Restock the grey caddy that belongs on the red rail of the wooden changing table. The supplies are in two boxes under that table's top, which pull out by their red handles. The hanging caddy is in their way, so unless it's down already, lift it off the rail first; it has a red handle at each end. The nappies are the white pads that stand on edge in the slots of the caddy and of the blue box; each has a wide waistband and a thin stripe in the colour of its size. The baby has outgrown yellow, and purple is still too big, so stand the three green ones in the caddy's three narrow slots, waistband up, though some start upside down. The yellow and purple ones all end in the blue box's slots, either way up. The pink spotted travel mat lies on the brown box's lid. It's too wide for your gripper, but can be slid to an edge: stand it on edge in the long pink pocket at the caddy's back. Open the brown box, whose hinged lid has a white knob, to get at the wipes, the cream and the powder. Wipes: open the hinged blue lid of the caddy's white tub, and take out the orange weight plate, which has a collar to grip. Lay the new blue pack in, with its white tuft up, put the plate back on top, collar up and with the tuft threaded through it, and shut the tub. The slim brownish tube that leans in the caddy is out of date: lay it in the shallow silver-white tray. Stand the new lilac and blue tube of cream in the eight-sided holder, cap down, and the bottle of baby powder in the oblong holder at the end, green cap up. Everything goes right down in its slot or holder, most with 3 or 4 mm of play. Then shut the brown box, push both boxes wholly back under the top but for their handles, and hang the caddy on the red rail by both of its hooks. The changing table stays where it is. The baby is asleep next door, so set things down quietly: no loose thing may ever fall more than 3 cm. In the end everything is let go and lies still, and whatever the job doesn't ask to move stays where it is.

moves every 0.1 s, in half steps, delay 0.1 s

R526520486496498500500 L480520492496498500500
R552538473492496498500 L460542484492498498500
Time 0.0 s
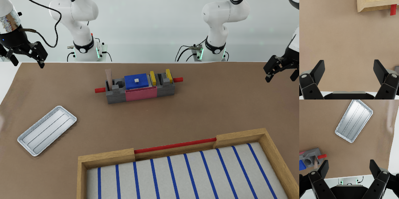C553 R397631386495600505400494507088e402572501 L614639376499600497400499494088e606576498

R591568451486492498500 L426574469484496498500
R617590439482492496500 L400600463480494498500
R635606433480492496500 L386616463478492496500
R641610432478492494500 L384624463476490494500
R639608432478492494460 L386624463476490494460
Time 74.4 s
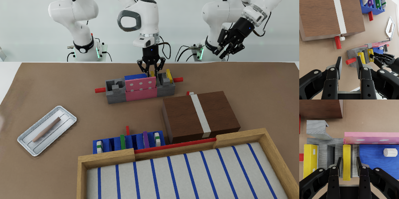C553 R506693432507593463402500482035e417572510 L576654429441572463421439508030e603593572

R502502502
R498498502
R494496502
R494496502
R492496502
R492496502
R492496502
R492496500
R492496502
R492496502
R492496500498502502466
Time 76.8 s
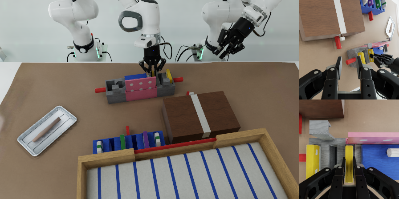C553 R506693432507593463402500482017e417573510 L576654429441572463421439508030e603593572

R498394502
R504374500
R506352494500496494490
R510342490500492490490
R512328486502488482490
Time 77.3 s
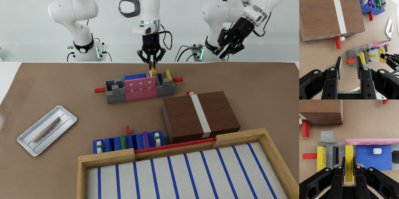C553 R504672432506592462401499483017e412572524 L576654429441572463421439508030e603593572

R514318486504484474490
R512322464506482470490
R507328442506480468490
R499376396506482472490
R496422360508482476490
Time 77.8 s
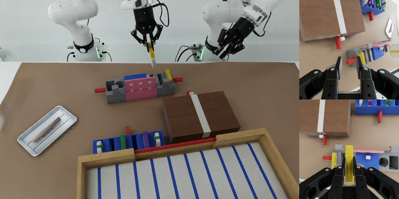C553 R502643426520590462403512477017e405572533 L576654429441572463421439508030e603593572

R494466332508486482490
R500496314510488486490
R506510298510490490490
R510514288508492494490
R508528286506496498490
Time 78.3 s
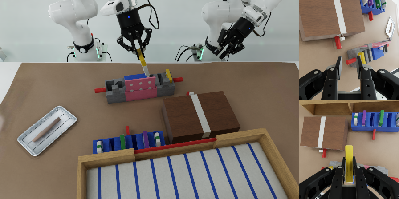C553 R493634400528589464405519474017e406571520 L576654429441572463421439508030e603593572

R504540286504498504490
R500574300504502512490
R498604312504504518490
R498630328504508520490
R500648338502512520490
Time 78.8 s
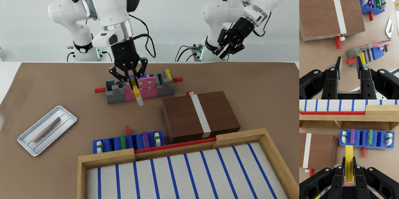C553 R488645366519591463403511476017e414576492 L576654429441572463421439508030e603593572

R502642356502512518490
R505632370502510516490
R513608396500508512490
R517590420500506508490
R521574444
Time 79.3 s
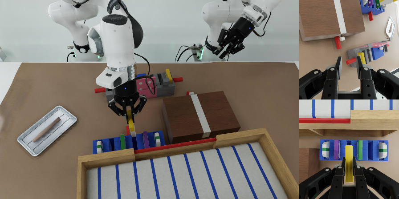C553 R485664349507593463402501482017e419585474 L576654429441572463421439508030e603593572

R518564460
R518552468
R516546470
R516540470
R518536470
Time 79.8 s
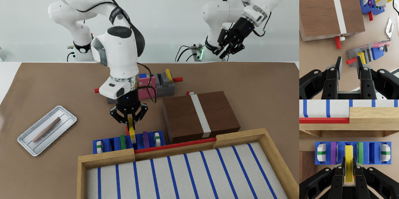C553 R485670347505593464401499484017e421588470 L576654429441572463421439508030e603593572

R518534470
R518534472
R518534472
R516534470
R516532474
R512528480
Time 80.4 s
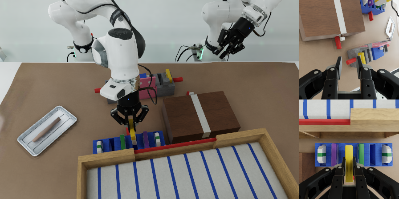C553 R486672346505593463401499484017e421589469 L576654429441572463421439508030e603593572

R508520486
R502508494
hold
R496492504
R496492506
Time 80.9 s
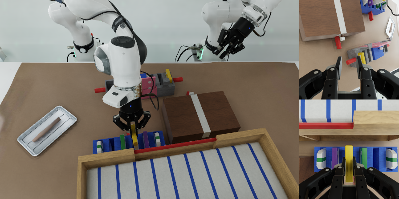C553 R488675343506593463401500484017e423592466 L576654429441572463421439508030e603593572

R496496508
R496498510
R496498510
R496498510
R496498510
R496498510
R496498510
R496500510
R496502510
R496502508
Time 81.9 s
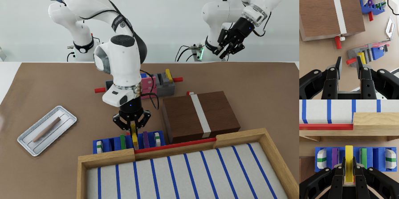C553 R488674343506593463401499484017e423592466 L576654429441572463421439508030e603593572

R498502506
hold
hold
hold
hold
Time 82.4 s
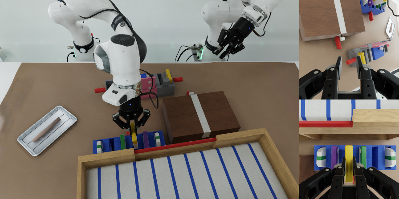C553 R487675344505593463401499484017e423591467 L576654429441572463421439508030e603593572

hold
R500506498
R500510498
R500516498
R500520498
R500522496
R502522494
R502520492
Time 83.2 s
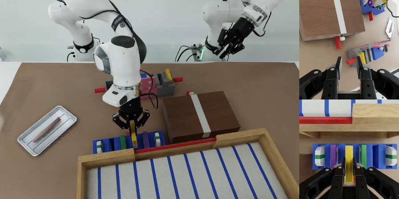C553 R487677345505593464401499484017e423591467 L576654429441572463421439508030e603593572

R504518492
R504518492
R504518492
R504514490
R506510486
R504506486
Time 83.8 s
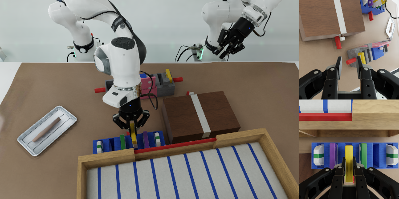C553 R486678345505593465401499484017e422591467 L576654429441572463421439508030e603593572

R504504488
R504504488
R504504492
R504502494
R504500496
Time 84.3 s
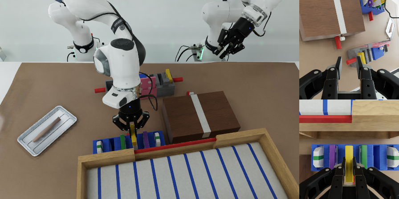C553 R487679344505593463401499484017e422592467 L576654429441572463421439508030e603593572

R504500496
R504498496
R504498496
R504498496
R504498496
R504498496
R504498498
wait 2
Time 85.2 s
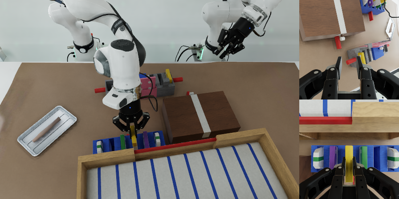C553 R487679343506593463401499484017e423592466 L576654429441572463421439508030e603593572

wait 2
R502516502
R502534502
R502554502
R502570502
R500570500
R498564502
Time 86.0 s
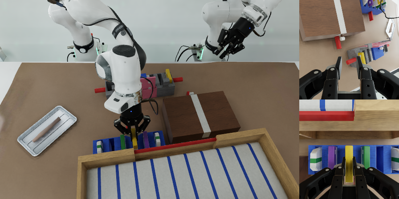C553 R487685343505593464401499484017e423594464 L576654429441572463421439508030e603593572

R496548504
R494534506
R494522506
R492514506
R492510506498500500514
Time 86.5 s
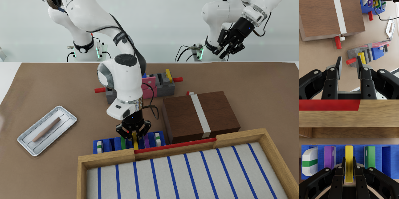C553 R488692343505593464401499484017e424597462 L576654429441572463421439508030e603593572

R492510506498500500512
R492510506498500500512
R492510506
R488510508
R488508508
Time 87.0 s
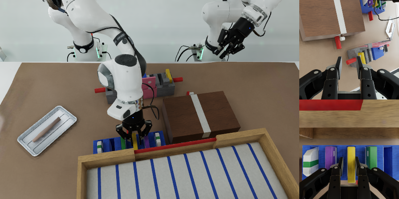C553 R489693343506593464401500484029e424597461 L576654429441572463421439508030e603593572

R488502506
R492498506
R494494506
R496492506
R496492506
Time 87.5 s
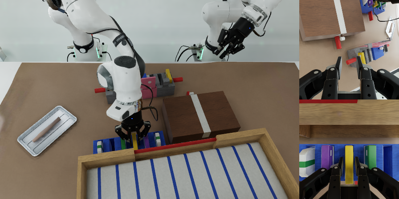C553 R488694343506593464401500484029e424597462 L576654429441572463421439508030e603593572

R496470514
R494450522
R501428548496502500507
R509414576494504500507
R529418616486508500506
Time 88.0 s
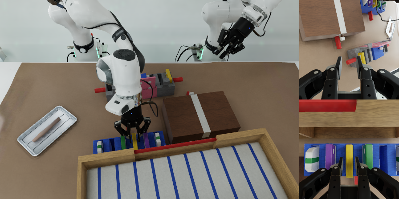C553 R488687345506592461401500484032e423593466 L576654429441572463421439508030e603593572

R544426648478512500500
R554442669476512498500
R554454679476510498500
R550466679482508498500
R548474673484506498500
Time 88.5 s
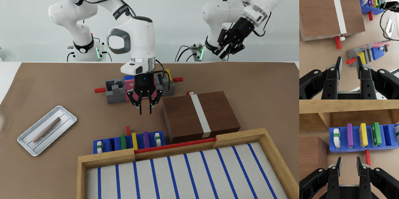C553 R499675371503585448400498491036e422580485 L576654429441572463421439508030e603593572

R550484667490504498500
R554490665
R554494663502500502500
R556492661506498504500
R558492661512494506500
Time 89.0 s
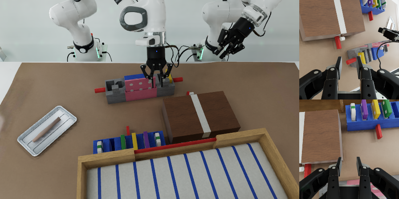C553 R511673403505583444400500492036e418574500 L576654429441572463421439508030e603593572

R560494663520492506500
R558512655526490504500
R556528647530488504500
R539542606528486506500
R525546570524488506500
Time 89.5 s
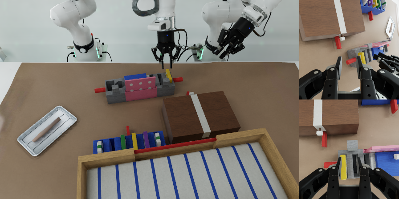C553 R523676433507588454401501487036e418573507 L576654429441572463421439508030e603593572

R516540536518490506500
R518536522516492504500
R522526514514492502500
R524518510512492502500
R526510508510494500500
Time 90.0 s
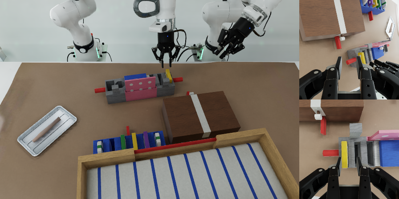C553 R522681439506591459401499485036e419573507 L576654429441572463421439508030e603593572

R526508508508494500500
R526506506508494500500
R526506506508494500500
R524506504508494500500
R522502498506496500500
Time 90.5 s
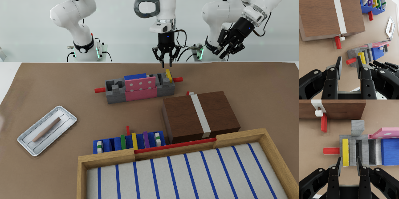C553 R524682441506592462402499483036e419573506 L576654429441572463421439508030e603593572

R516500492
R508500492
R502500494
hold
R496498502
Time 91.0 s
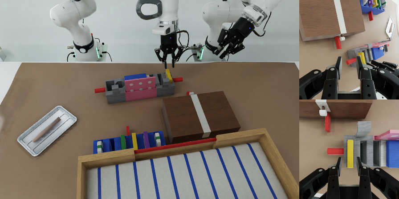C553 R526683440507593464402500481036e421574505 L576654429441572463421439508030e603593572

R494496504
R494496502
R494496502
R492496502
R492496502
R494496502
R494496502
R496496502
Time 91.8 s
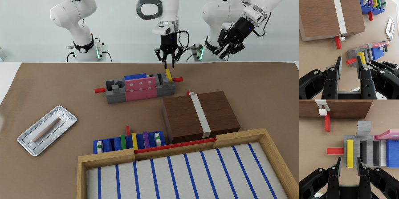C553 R526683440507593464402500482036e421574504 L576654429441572463421439508030e603593572

R496496502
R496510496
R496526490
R496538484
R498548482
R502552480
R508548480
R510546482
R512542482
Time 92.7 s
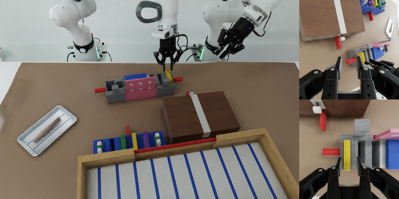C553 R524687439505593465402498482036e422575503 L576654429441572463421439508030e603593572

R512540482496500496500
R512540480496500494500
R514540480496500494500
R512534482496500494500
R510530484496502496500
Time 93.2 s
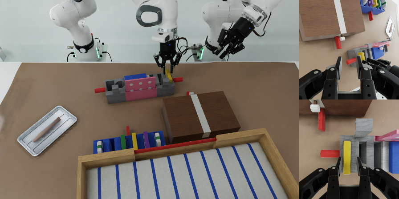C553 R525691437505593465402498481036e424576501 L576654429441572463421439508030e603593572

R510524488
R512522488496502496500
R512520488
R512520488
R510520490
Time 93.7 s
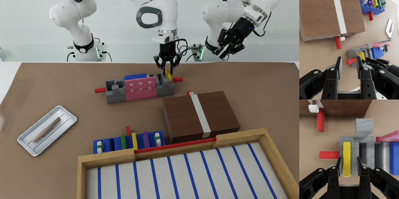C553 R525692437505593463402498482036e425576500 L576654429441572463421439508030e603593572

R508516494
R506508496
R506500500
R504494500
R504492500
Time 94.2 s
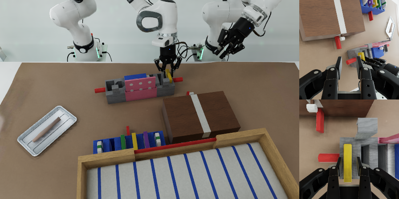C553 R526695436506593463402500482036e426577498 L576654429441572463421439508030e603593572

R502492500
R500494500
R498496500
R496498500
R494498500
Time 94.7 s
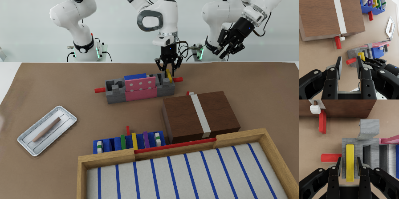C553 R527694436507593463402500482036e426577498 L576654429441572463421439508030e603593572

R494500500
R496500502
R496500502500500500465
R496498502500500500465
R496498502500500500467
R496498502500500500483
R496498502500500500484
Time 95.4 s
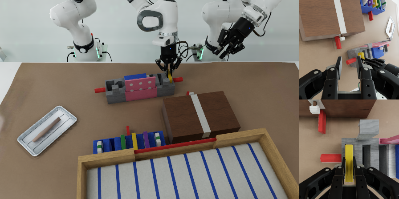C553 R526694436507593463402500482017e426577498 L576654429441572463421439508030e603593572

R496498502500500500484
R496498502
R496498502
R496498502
R496498502
R494482502
R494466504
R494446504
R494430506
R496406506
R500388506
R500370500
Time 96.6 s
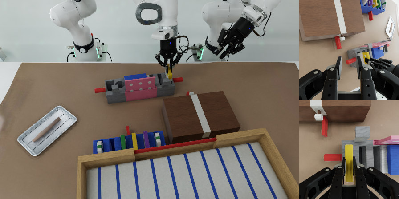C553 R525682436507592462401500484017e421574503 L576654429441572463421439508030e603593572

R500362496
R494350484
R490342476504496500490
R471360440504496500490
R451384407504496500490
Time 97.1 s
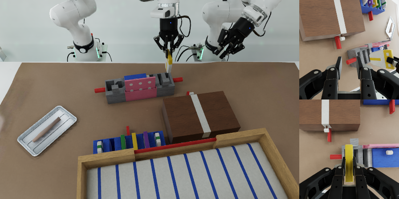C553 R522655433505592461401499484017e415572510 L576654429441572463421439508030e603593572

R431430373506496500490
R422468355506496498490
R420494349506494498490
R424504349506494498490
R432504349504494496490
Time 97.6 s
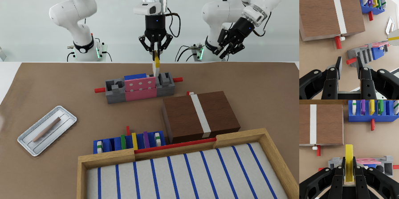C553 R506645411503592461401497485017e411571510 L576654429441572463421439508030e603593572

R438506345504494494490
R440508339504494494490
R440510333504494494490
R442522331504494494490
R442532329504494494490
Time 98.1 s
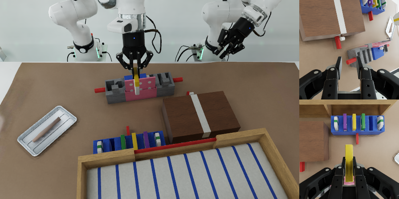C553 R487645385503592462401497486017e411573503 L576654429441572463421439508030e603593572

R446554333502494494490
R448572335502494494490
R450590341502494494490
R450600345500494494490
R458594358500494494490
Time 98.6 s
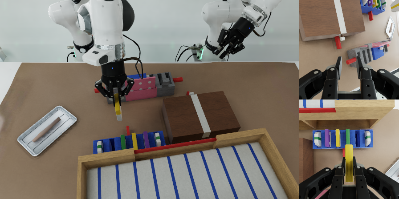C553 R472655360503593463401497486017e414577488 L576654429441572463421439508030e603593572

R463586370500494494490
R481572398500494494490
R495560422498494494490
R507550446498494494490
R512544462498494494490
